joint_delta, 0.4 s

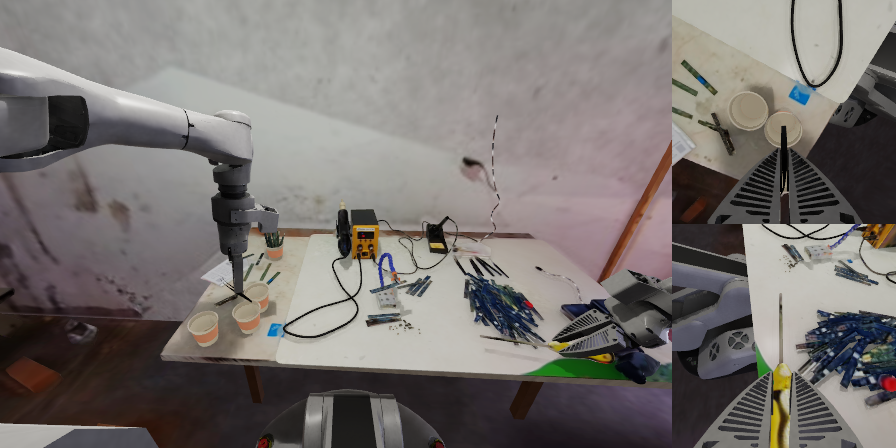R joints -48 -84 -54 -62 35 21 78, 185 -472 61, 18 53 -83, 97 -24 6, 23. L joints -25 37 122 -84 -36 63 -68, 283 282 143, -7 11 -99, -91 -42 2, 7. Base. Camera -244 23 583, 89 2 -45, 2 -100 -1

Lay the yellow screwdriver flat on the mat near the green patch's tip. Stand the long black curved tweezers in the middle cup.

R492527494535492520489489 L538501485504493498542493 B500500500
